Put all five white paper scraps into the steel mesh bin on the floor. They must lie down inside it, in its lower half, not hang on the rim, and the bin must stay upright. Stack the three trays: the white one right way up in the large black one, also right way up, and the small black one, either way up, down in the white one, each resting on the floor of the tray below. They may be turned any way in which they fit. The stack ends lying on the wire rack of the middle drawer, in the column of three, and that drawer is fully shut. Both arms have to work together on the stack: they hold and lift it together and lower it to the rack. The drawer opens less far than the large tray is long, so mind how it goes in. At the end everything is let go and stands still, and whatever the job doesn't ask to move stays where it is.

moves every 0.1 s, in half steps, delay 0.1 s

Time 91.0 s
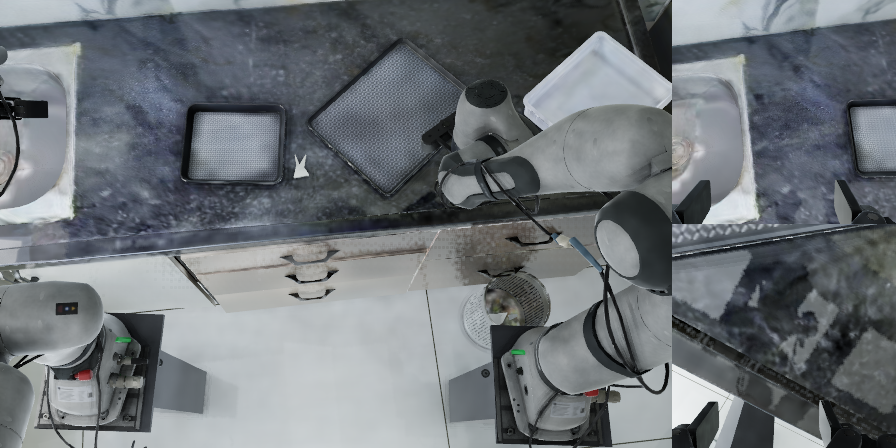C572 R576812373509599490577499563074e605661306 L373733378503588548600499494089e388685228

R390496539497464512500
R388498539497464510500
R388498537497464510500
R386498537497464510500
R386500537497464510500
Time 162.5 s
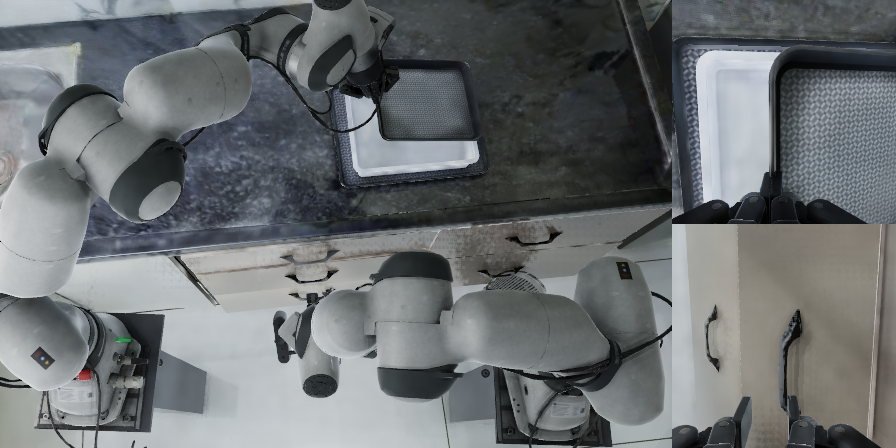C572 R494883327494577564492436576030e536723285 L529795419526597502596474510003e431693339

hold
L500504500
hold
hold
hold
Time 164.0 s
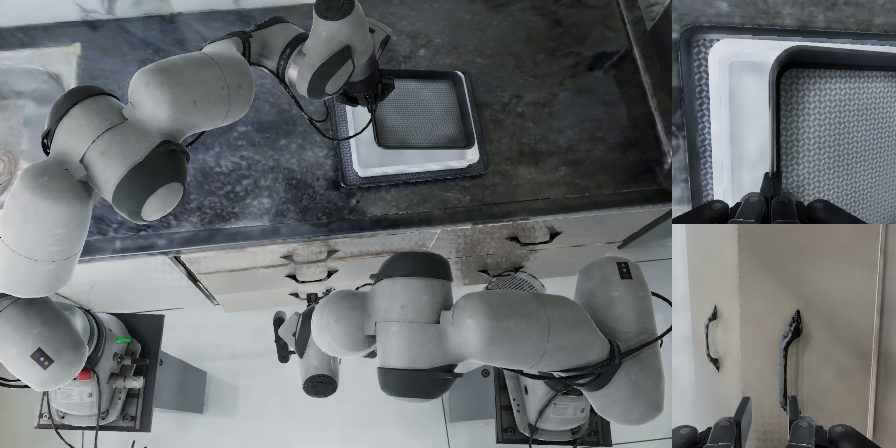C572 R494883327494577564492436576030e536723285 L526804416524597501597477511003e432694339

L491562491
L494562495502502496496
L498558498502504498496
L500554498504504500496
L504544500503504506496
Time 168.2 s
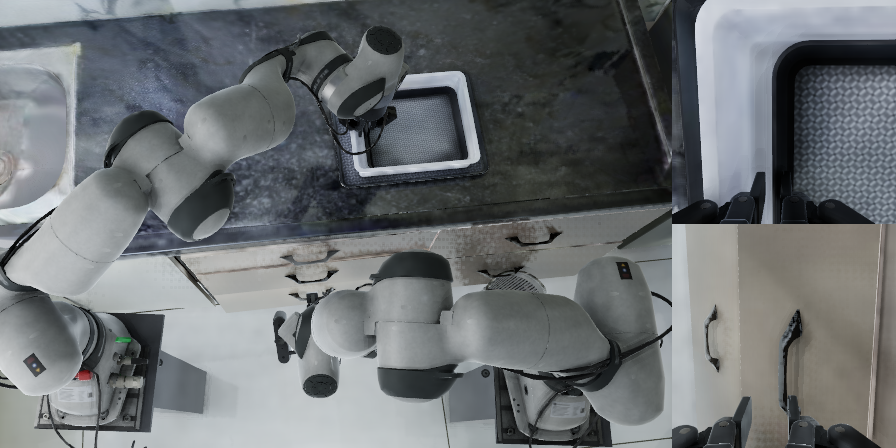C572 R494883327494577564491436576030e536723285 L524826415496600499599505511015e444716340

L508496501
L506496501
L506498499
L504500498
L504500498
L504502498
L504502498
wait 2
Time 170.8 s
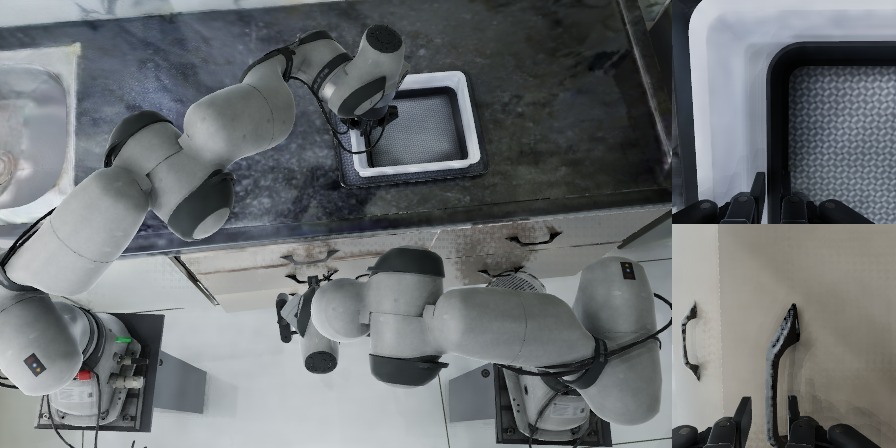C572 R494897341494576565491435575030e535738291 L525826415497600499599504511015e444717341

R493524513
R495524514
R495520512
R495516508
R495512506
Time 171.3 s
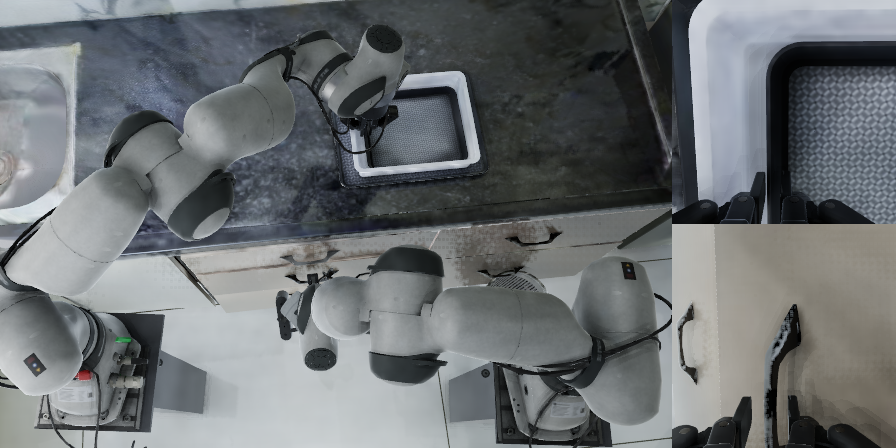C572 R494899343494576565491435575030e536741292 L525826415497600499599504511015e444717341

R496510504
R496510502
R498510502
R500508500
R500506498
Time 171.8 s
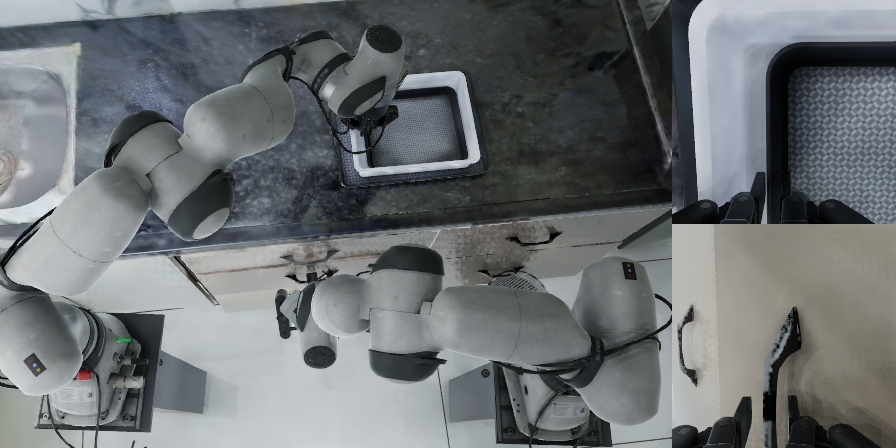C572 R494900344494576564491436576030e536742293 L525826415497600499599503511015e444717341

R500502496498502500470
R498500496498500500470
R498498498500500500473
R500498498500500500483
R503500494500500500490
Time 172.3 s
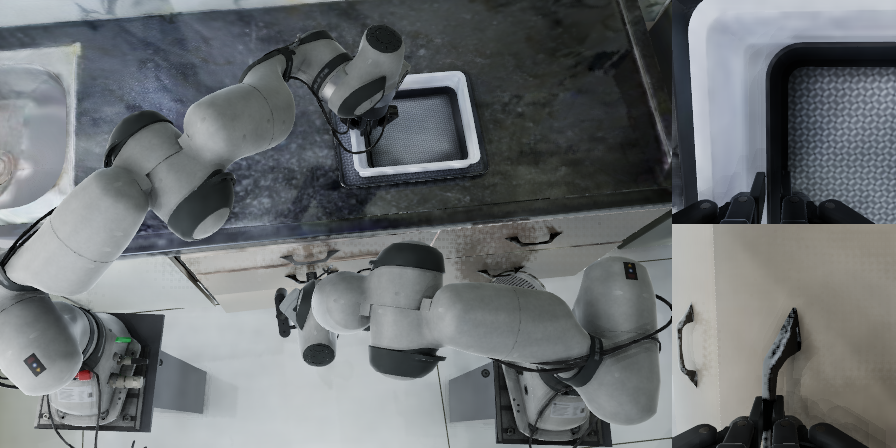C572 R493900344494577564492436576010e536742293 L525826415497600499599503511015e444717341

R503500494500500500489
R503500494500500500489
R503500494
R503500494
R503500494
R503500494
R503500494
R503500494
R503500494
R503500494
R503500494
R503500494
R503500494
R503500494
R503500494
R503500494
R503500494
R503500494
R503500494
R503500494
R503500494
R504500476
R506500460
R509500433
R512500405
R514500383
R515500369
R516500365
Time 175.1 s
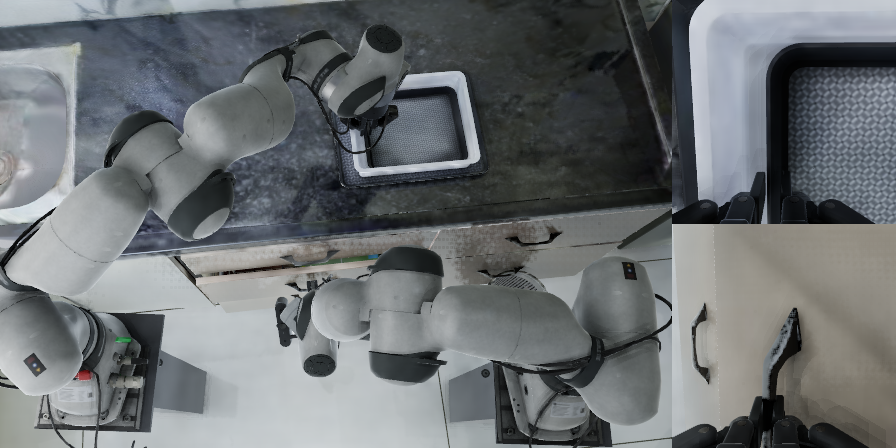C572 R495900333494577564491436576011e535740289 L525826415497600499599503511015e444717341

R515500367
R515500371
R514500377
R514500381
R514500383
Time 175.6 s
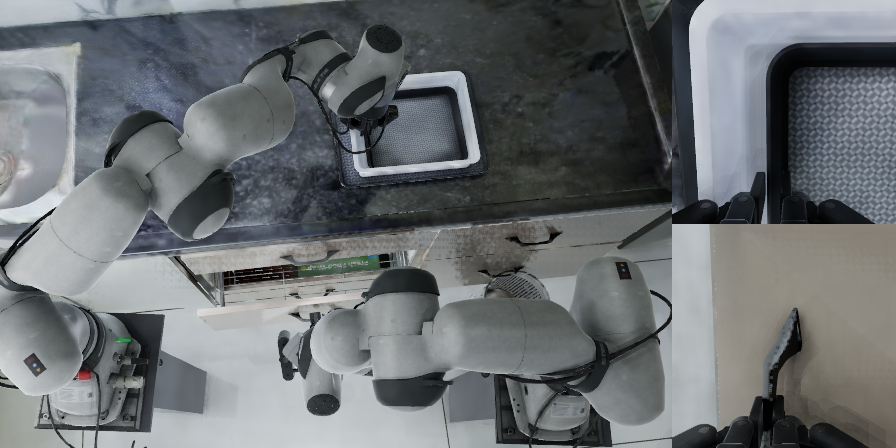C572 R496900316494577564491436576011e535739281 L525826415497600499599503511015e444717341

R514500383
R514500383
R514500383
R514500383
R516500385
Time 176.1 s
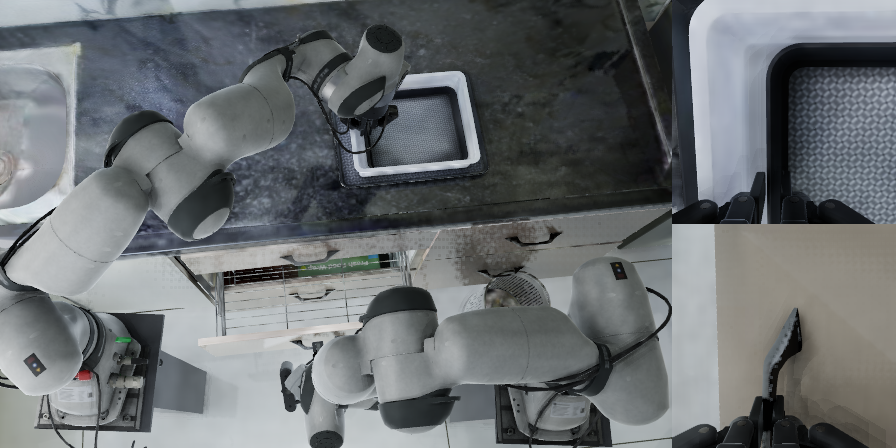C572 R498900298494577564490436576011e535738273 L525826415497600499599503511015e444717341

R516500385
R515500389
R515500391
R514498397
R513498409504504502490
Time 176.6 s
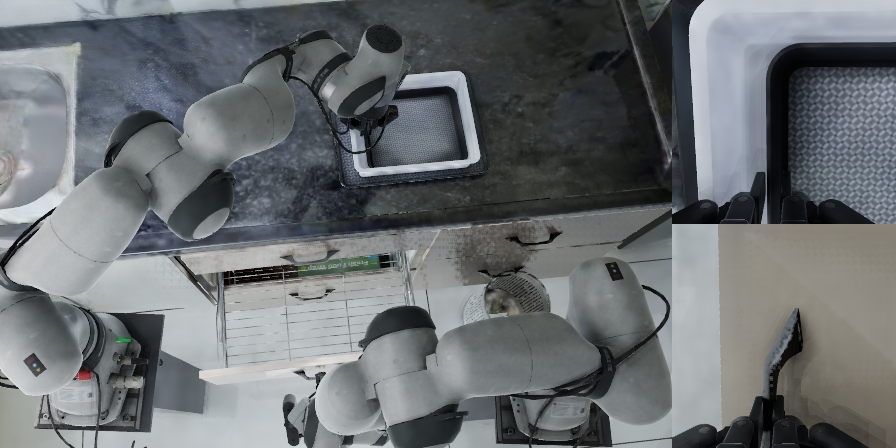C572 R500900277494578562490438578010e536739266 L525826415497600499599503511015e444717341

R512498425504504502490
R510498439506504503490
R509498451506504503490
R508498461506504503490
R507498467506504503490
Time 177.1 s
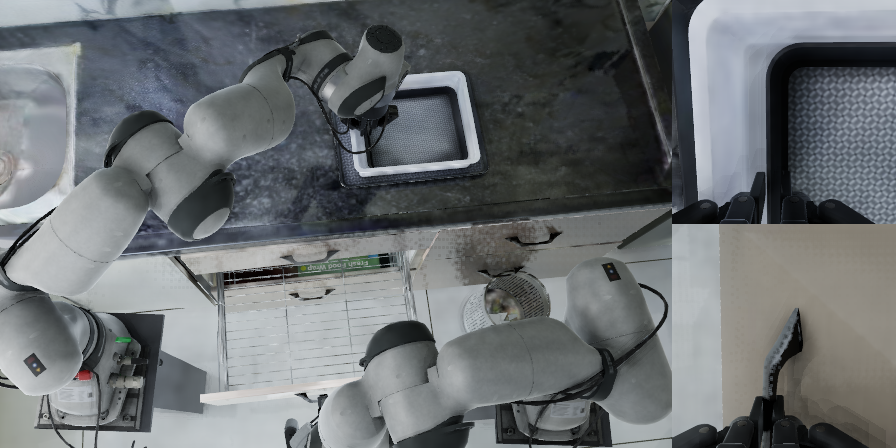C572 R501900267494579562490438578010e537739261 L525826415497600499599503511015e444717341

R507498475506504503490
R506498477506504503490
R507498475506504503490
R507498473506502503490
R507498471506502503490
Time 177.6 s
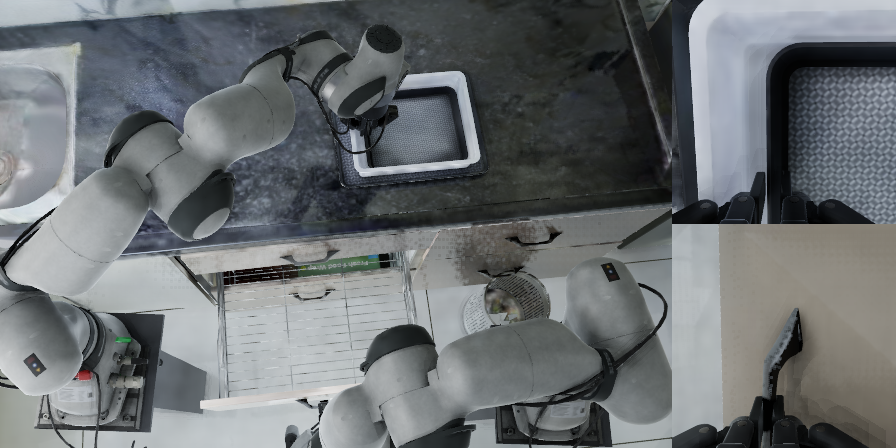C572 R502900264494579562490438578010e538740260 L525826415497600499599504511015e444717341

R507498473506502503490
R506498477506502503490
R506498482506502503490
R505498486506502503490
R505498488508502503490
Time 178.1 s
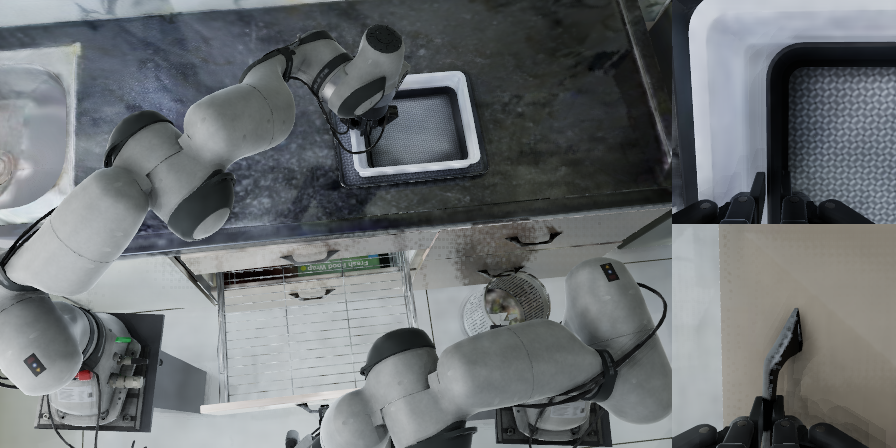C572 R502900262494579562490438578010e538740259 L525826415497600499599504511015e444717341

R505498490506502503490
R505498494506502503490
R504500498
R504500504
R503500510
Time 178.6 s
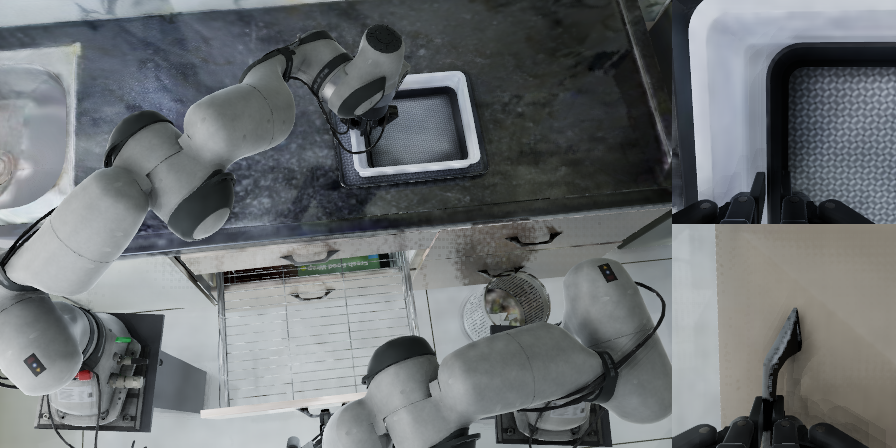C572 R502900260494577564491436576011e539741257 L525826415497600499599504511015e444717341

R503500510
R503500510
R503500510
R503500508
R503500508
R503500506500502500515
R502500502500502500515
R502498500500502500515
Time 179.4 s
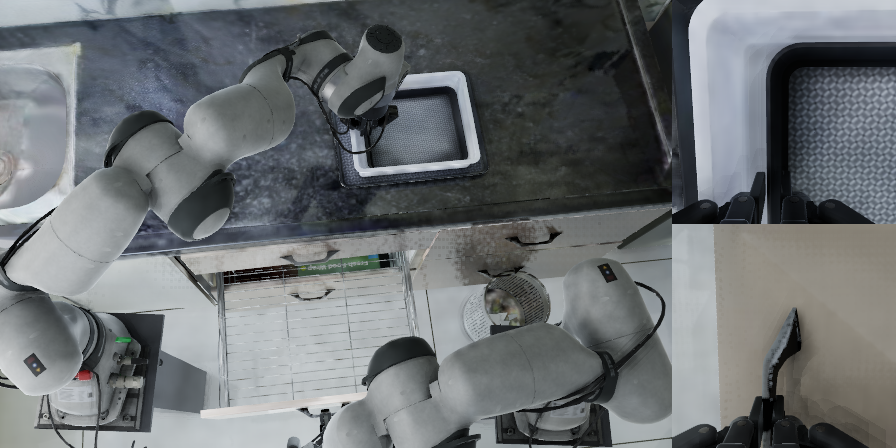C572 R502900260494577564493436576022e539741256 L525826415497600499599504511015e444717341

R501498492500498498507
R499496492
R497496492
R497496492
R497496492
R497496492
R497496492
R497496494
R497496494
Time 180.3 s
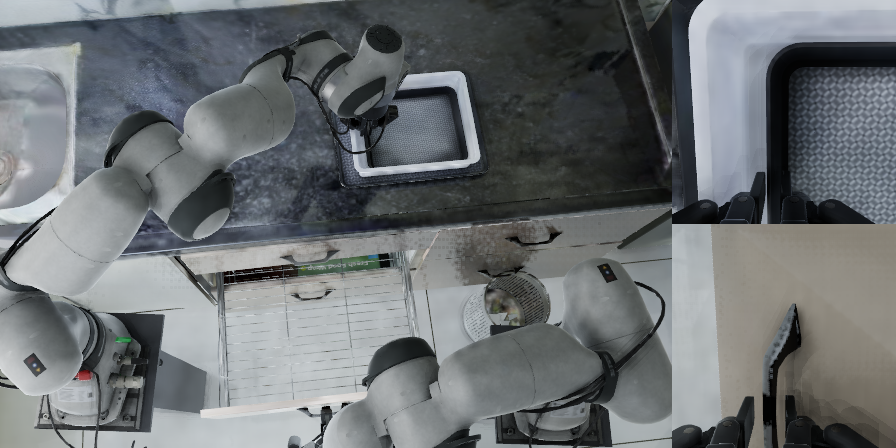C572 R503900260494577564493436576026e539742256 L525826415497600499599504511015e444717341

R498498496
hold
hold
hold
hold
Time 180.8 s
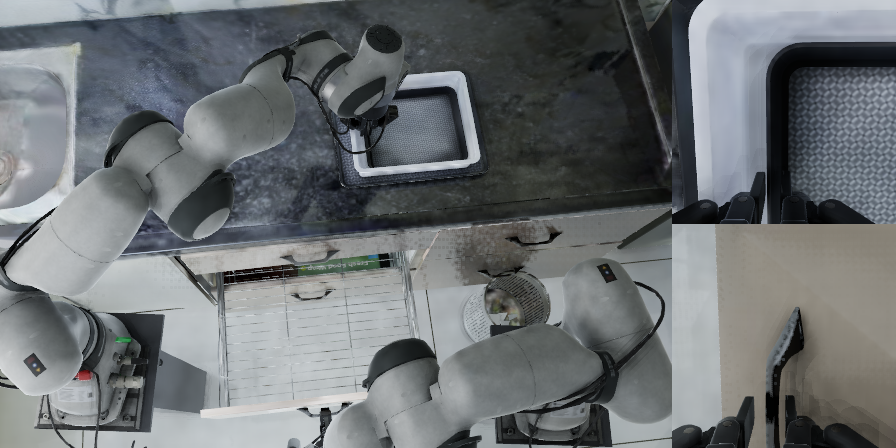C572 R502900259494576564491436576026e539741256 L525826415497600499599504511015e444717341

hold
R505474486498502500500 L498496500
R511450471 L498492500
R512438465498504502500 L498492498
R523416474498506502500 L498488498
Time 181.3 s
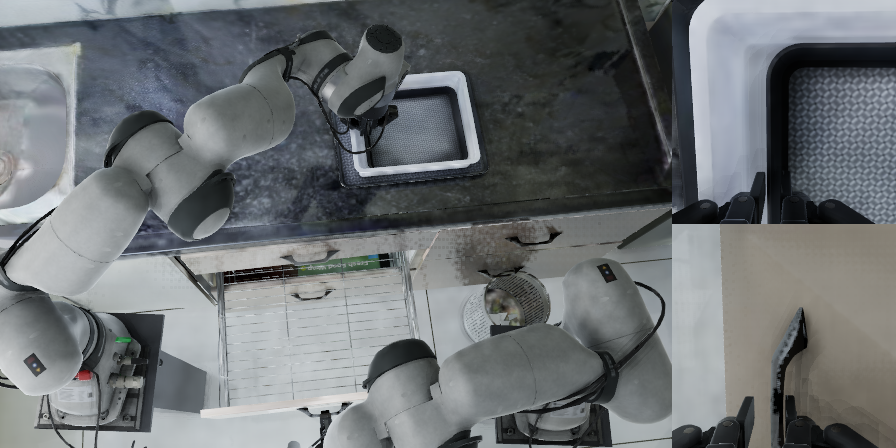C572 R502897256494577563492436577026e539739255 L525826415497600499599503511015e444717341

R533402487496508504500 L498484498
R544392498495510506500 L498480498
R542408504495510506500 L498482498
R550410519493512505500 L496480496
R557410530491516507500 L494480495
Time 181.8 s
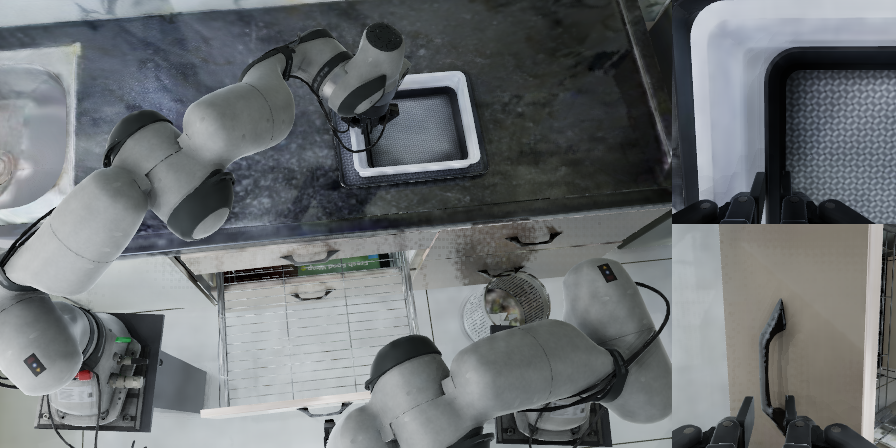C572 R506882253495578562495437578026e540724257 L526824416497600500599503511015e444716340

R564408539489518507500 L495480493
R557422532489516507500 L493482493
R557422536487516507500 L493482493
R560424540485516507500 L491480493
R566420547485516507500 L491478491
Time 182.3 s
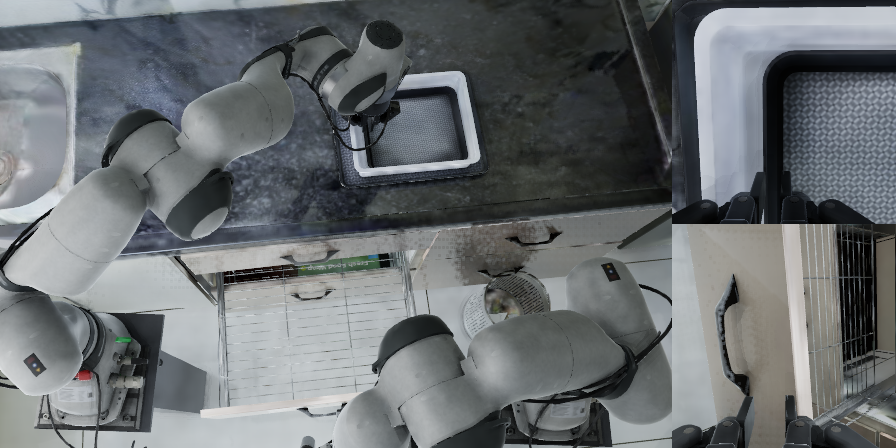C572 R513871259498579561502439579026e542711261 L526823416498600500599502511015e444715340

R556432540487514507500 L491480491
R556430544487514507500 L489480491
R558430546487514507500 L489478491
R561428552485514507500 L489478489
R552438543487512507500 L489480489
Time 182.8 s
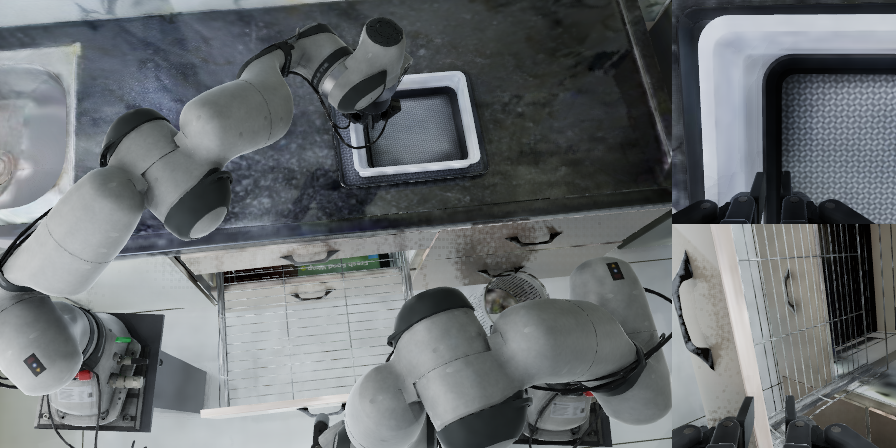C572 R522860268502582557509443582026e547697269 L526820416499600501599501511015e443714340

R549436549487510507500 L487480489
R549434553487510507500 L487478489
R552430559487510507500 L487478489
R545440551489508505500 L487478489
R545438555489506505500 L487478489
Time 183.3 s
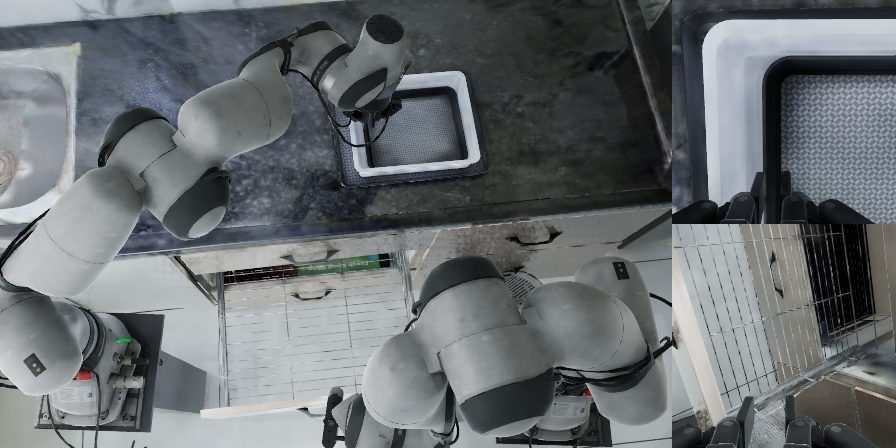C572 R529851277505584555514445583026e554687275 L527818416499600501599501511015e443713340

R544438559487506505500 L487478489
R546436565488504503500 L485478488
R539444554488504503500 L485480488
R538444558488504503500 L485478488
R538442560487504505500 L487474489
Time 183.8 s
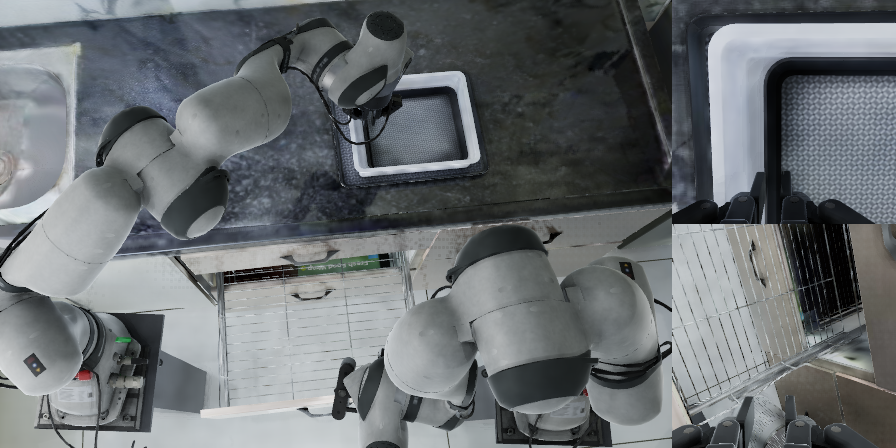C572 R535842289508585552517448583026e563677281 L526816416499600501599501511015e443711340

R533452550487504505500 L487476489
R535450556487504507500 L487472489
R536448560485506507500 L487472489
R537446568485508507500 L487470489
R539444574485510509500 L487468489
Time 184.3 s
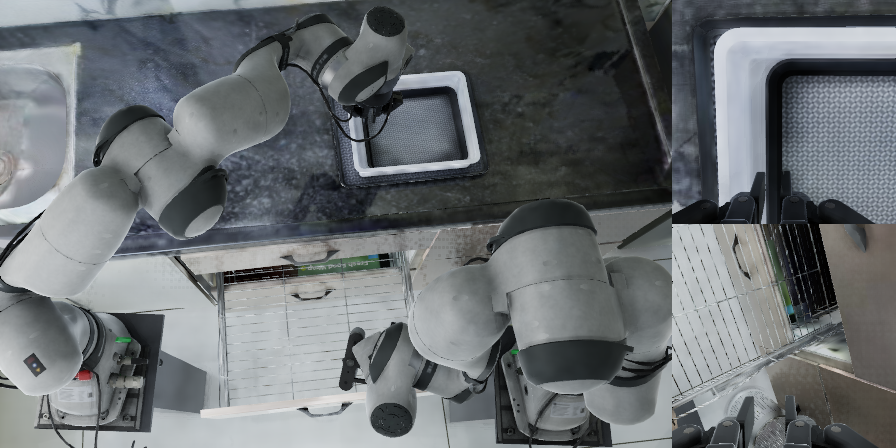C572 R540834302511587548522451584026e574669287 L527812416499600501599501511015e442710339

R539444576483512510500 L487464489
R539446574483514512500 L487462489
R537448572483514512500 L485458490
R537448572485516513500 L483456490496500502500
R535450570484518515500 L477456492494500499500
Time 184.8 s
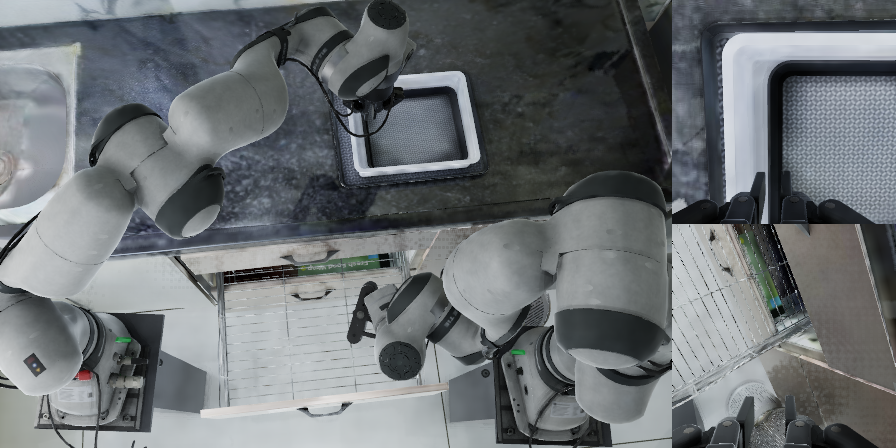C572 R545826319512590541532457584026e586663292 L527807416499600501599501511015e441707339

R535452568482520514500 L473458493494502497500
R534454566482522514500 L466464495492502495500
R532454565482522514500 L466468497493502493500
R530456565482522516500 L468476497491502489500
R528458565484524517500 L472482497493502487500
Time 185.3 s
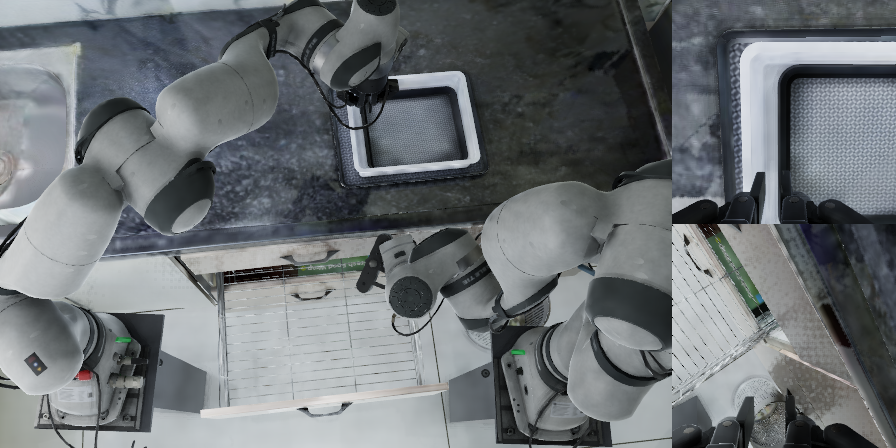C572 R550820334514593534544464582026e597660294 L523802417502600498599498511015e438702339

R527460567484524519500 L474488495493502487500
R527462567486524519500 L477490494493502487500
R527464569486526519500 L479490492493502487500
R525464571486526519500 L479490494493504487500
R523464575488526519500 L479490494493504485500
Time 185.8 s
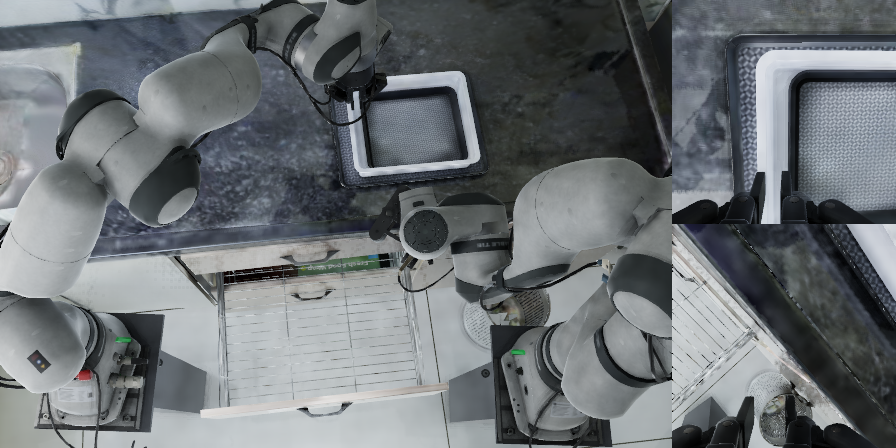C572 R557814349514596523559473576026e605658295 L518802419509599496599492510015e434697340

R520464580490526519500 L478492496493504485500
R520466586492526517500 L478492496493502485505
R523468589492526517500 L480492494493502487505
R525472589492526515500 L482492494495504487500
R531474592492526515500 L482492494495504487500
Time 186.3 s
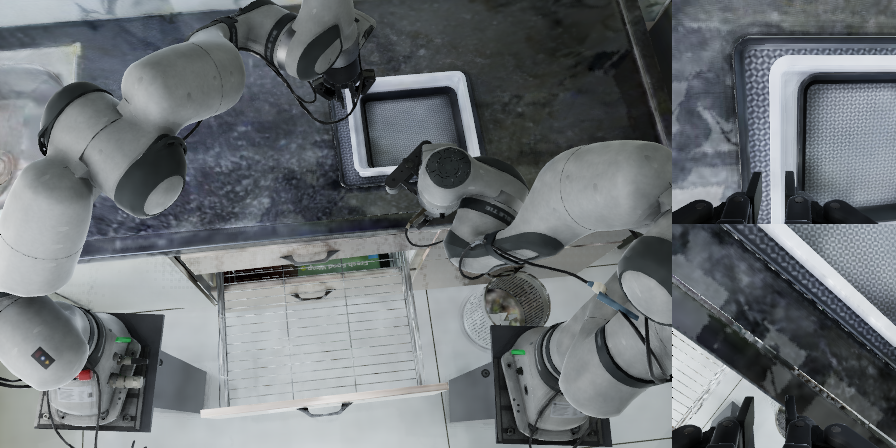C572 R563808365507599513574485565026e609658296 L513802420517598492598484510020e429694341

R535478592493526513500 L484492496495504487500
R537480594493526511500 L482492496497502488500
R541484597493526509500 L482492498497502490500
R541488597491526509500 L484494496497502490500
R544490599491526509500 L484494496497504490500
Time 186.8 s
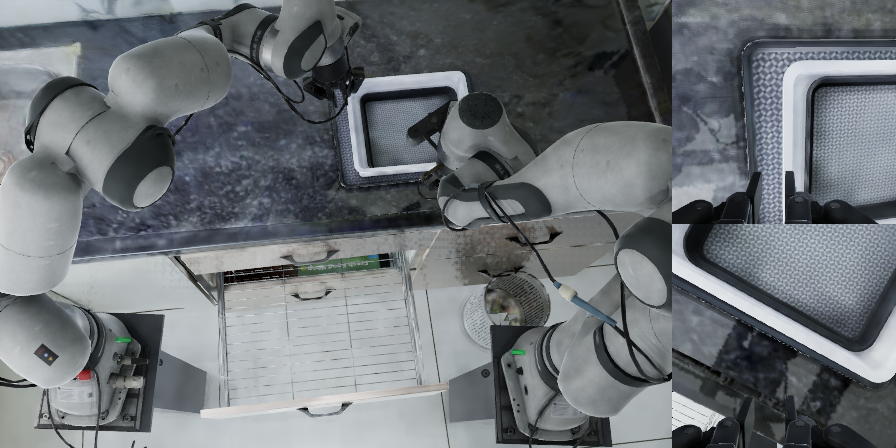C572 R568804379501600507584495554026e609659299 L510803421522597491597479510020e426692342

R546492601493526509500 L486494497497504490500
R550494601493526511500 L486494499497504490500
R552496602493526511500 L486494499497502490500
R554498600493524511500 L486494499497502488500
R556500602493524511500 L488496499497502488500
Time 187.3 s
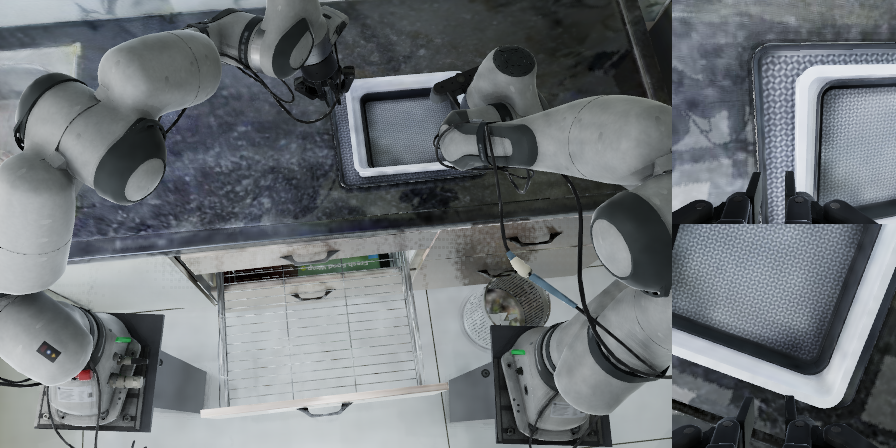C572 R577802396491600501592508539026e605661307 L506805422527596489596474510020e423691344

R558502600493524513500 L488496499497502488500
R562504601493524513500e487530571 L488496499497502490500
R564506599493522513500e493534574 L488494499497502490500
R564508599492522515500 L488494499497502488500
R565512597492522517500 L490494499497502488500
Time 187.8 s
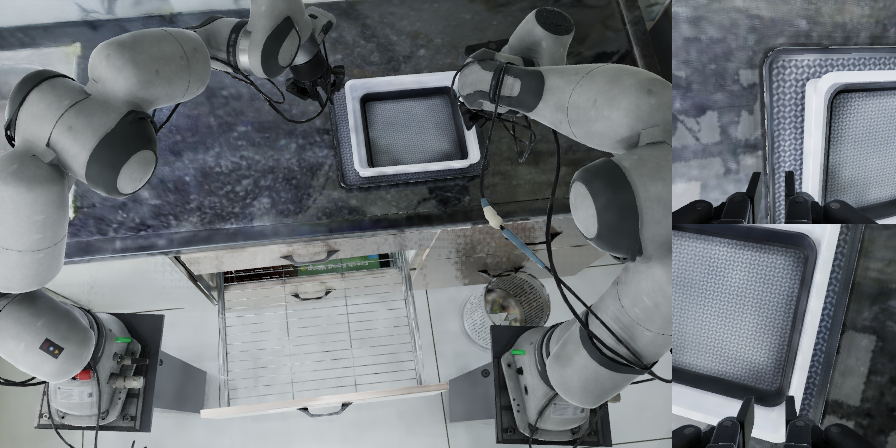C572 R587801411480598498595520525026e603666317 L502807423532594488595469511020e420690345

R561514593494520518500 L490494501497502488500
R547514573497516514500 L494492499499504490500
R542516564497512512500 L498490498499504492500
R536514558497512510500 L500488498499502492500
R537512554497510510500 L502488496499502492500
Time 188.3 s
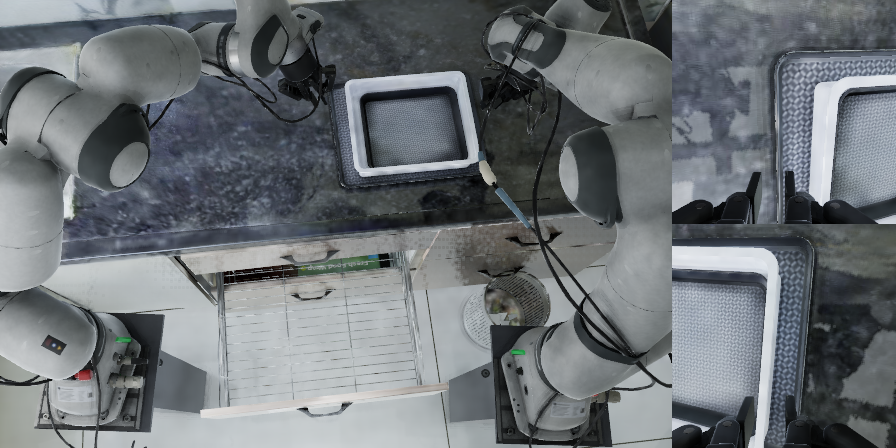C572 R594803421471596496594529517026e604670325 L499809424535593487594466511020e417690346

R537510550497510510500 L502488498499502492500
R536510544497510508500 L504486498499502494500
R532510539499508506500 L504486498501502494500
R529510535500508504500 L506484497
R527508531500506504500 L508486497
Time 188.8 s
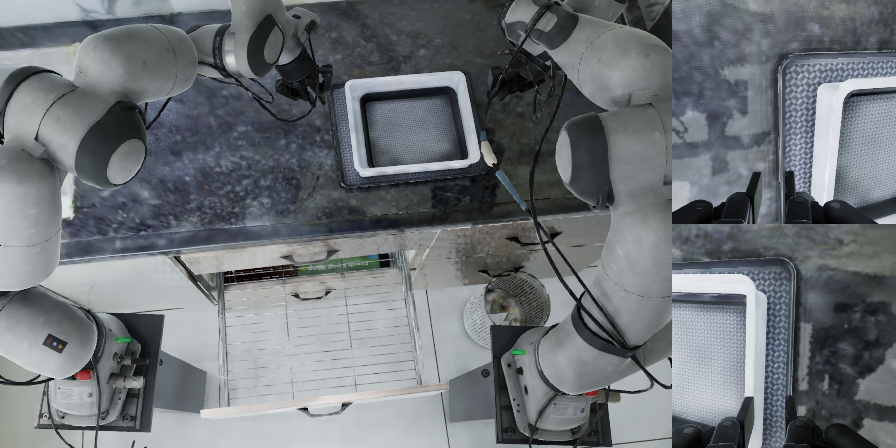C572 R599804427465593496593535513026e605674331 L498809424537592487593465511020e416690347

R527508529500506504500 L508486497
R527506527500508504500 L508484497
R528506525500508502500 L506484497499502494500
R524506520500506502500 L506484497499502494500
R519504516 L504486498
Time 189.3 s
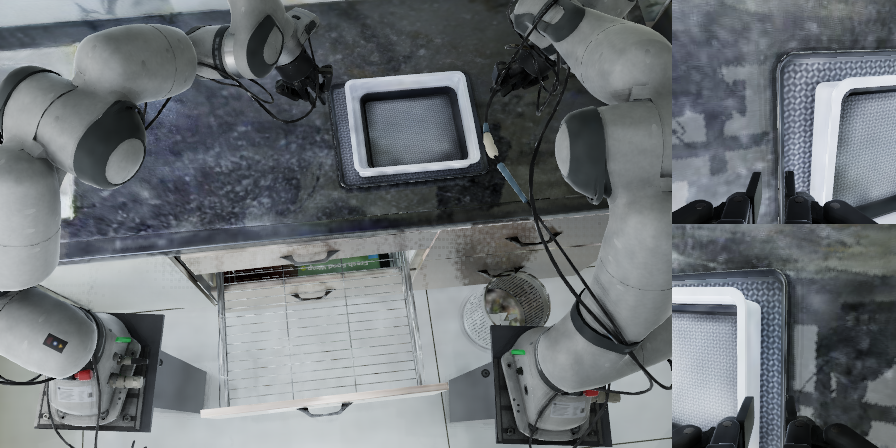C572 R600805429462592496592538511026e606676334 L499808424538591487592463510020e416689347

R517504514 L502492498
R515504514 L502496498
R515502512
R515502510
R511502507
